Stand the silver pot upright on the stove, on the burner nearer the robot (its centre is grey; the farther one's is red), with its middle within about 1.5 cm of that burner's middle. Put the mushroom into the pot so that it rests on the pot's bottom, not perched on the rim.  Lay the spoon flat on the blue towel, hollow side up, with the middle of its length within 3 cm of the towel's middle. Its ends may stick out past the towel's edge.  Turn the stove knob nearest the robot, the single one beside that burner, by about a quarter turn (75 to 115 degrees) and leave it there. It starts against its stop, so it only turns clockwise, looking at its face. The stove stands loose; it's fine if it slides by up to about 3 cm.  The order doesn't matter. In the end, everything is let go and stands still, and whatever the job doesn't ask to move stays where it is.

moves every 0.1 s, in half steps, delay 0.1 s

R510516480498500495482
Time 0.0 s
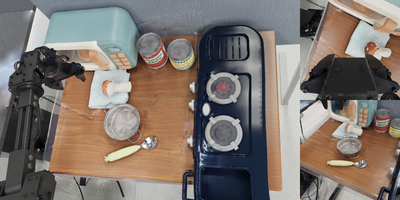C565 R406653324492598516406497467048

R513522462497498490482
R529540438494498483490
R534546423494498478500
R535550417494498478500
R533548421494496478500
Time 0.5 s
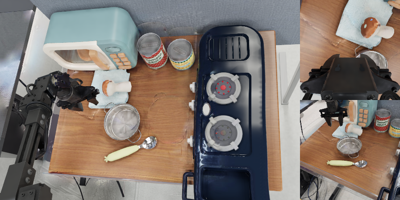C565 R415667308507599508406510467031

R521532442496496483500
R509522461498496489500
R498506484
R493496497
R491490505
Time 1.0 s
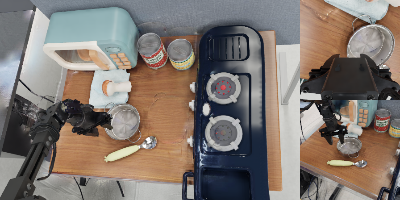C565 R419674298517599503407517466031

R491492505
R491492505
R492492503
R492492503
R491492505
R492492503
R492494503
R492492503
R492492503
R491492505
R498512506
R504528506
R507540503
R510544502
R507540503
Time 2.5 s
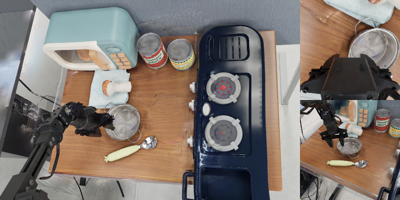C565 R419680299516599506408517464031

R507534503
R505518504500502500469
R501504503500500500469
R500498504502500501484
R499500502499502502493
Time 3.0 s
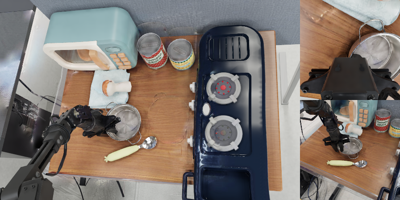C565 R421684299517598506409518463008

R499498504502502501493
R497500503502502501493
R497470503
R499442504
R498430506
R494428510505500504493
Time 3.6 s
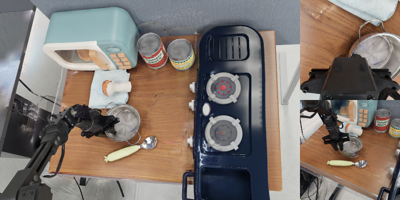C565 R422679297518598503409518464008

R494454510
R495474513507500503493
R496486509
R496486509
R496486509
R496488509
R496488509
R494488509
R494488509
R496488509
R494488509
R494488509
R496488509
R522486509503514503493
R548484508503528503493
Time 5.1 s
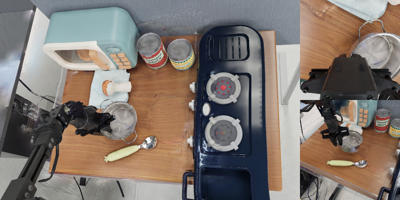C565 R422674298518598504408518465008

R589480509503548503493
R613476508505562504493
R630476508505568504493
R636474508505570504493
R638476509506572502493
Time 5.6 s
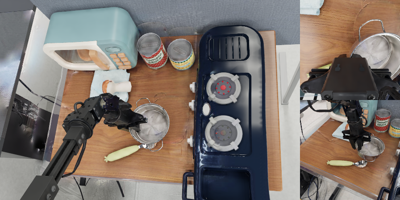C565 R448671298517599497402517510008

R640482505503572499493
R637484502503570499493
R637484502501568496493
R622484501501560496493
R603490500501550496493
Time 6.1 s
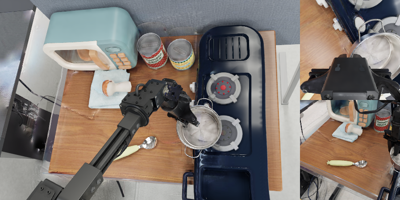C565 R478668298514598488424518562008

R565508500501530498493
R534526500503514499493
R516524504503506499493
R506518507
R504506506503502499520
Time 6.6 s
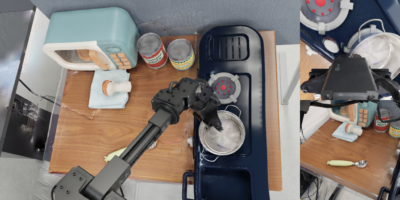C565 R486672297512598485434519573008

R504500506503500499520
R502498505501500498515
R504494506
R503494508
R503494508
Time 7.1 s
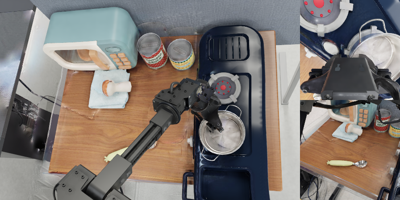C565 R486674297512598485434519573027

R504492506
R504494506
R504494506
R504494506
R504494506
R502494505
R502494505
R500496504
R502496505
R500496504
R500496504
R500496504
R503496503
R503496503
R500496504
R500496504
R501496503
R498466506
R495436507
R490428505504504500522
R485432500506510500522
R469458479510534502512
R454480463514554501500
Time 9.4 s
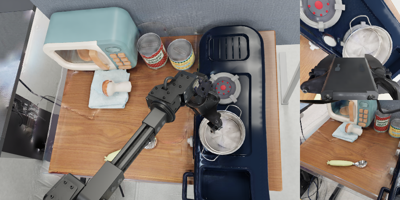C565 R485661295512598486445519581048

R436490443513570505500
R428490437514580508500
R439492448512564507500
R455498461509548504500
R474528485516526504500
